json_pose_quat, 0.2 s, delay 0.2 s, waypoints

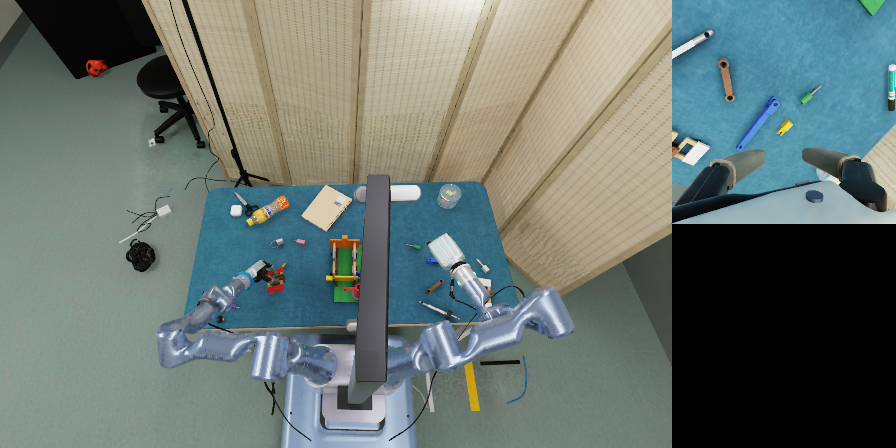R 366 -304 271, 33 -4 -94, 80 55 25, 30, tips -6 70 133, -4 123 141, -12 86 85, -30 86 81, -49 91 78. L 339 286 119, -14 -81 -58, 86 19 -47, 25, tips -8 71 134, -6 121 141, 5 86 85, 23 87 81, 41 93 78. Camera -154 43 1403, 49 1 -87, -1 -100 -1
{"right": {"position": [0.366, -0.304, 0.271], "rotation": [0.157, 0.471, 0.866, 0.061], "gripper": 0.030, "thumb": [-0.006, 0.070, 0.133], "index": [-0.004, 0.123, 0.141], "middle": [-0.012, 0.086, 0.085], "ring": [-0.030, 0.086, 0.081], "little": [-0.049, 0.091, 0.078]}, "left": {"position": [0.339, 0.286, 0.119], "rotation": [0.178, 0.475, 0.750, -0.424], "gripper": 0.025, "thumb": [-0.008, 0.071, 0.134], "index": [-0.006, 0.121, 0.141], "middle": [0.005, 0.086, 0.085], "ring": [0.023, 0.087, 0.081], "little": [0.041, 0.093, 0.078]}}

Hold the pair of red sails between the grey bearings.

{"right": {"rotation": [0.158, 0.464, 0.869, 0.060], "gripper": 0.033, "thumb": [-0.006, 0.072, 0.133], "index": [-0.004, 0.122, 0.140]}, "left": {"position": [0.360, 0.341, 0.108], "rotation": [0.248, 0.491, 0.756, -0.354], "gripper": 0.000, "index": [-0.006, 0.120, 0.141]}}
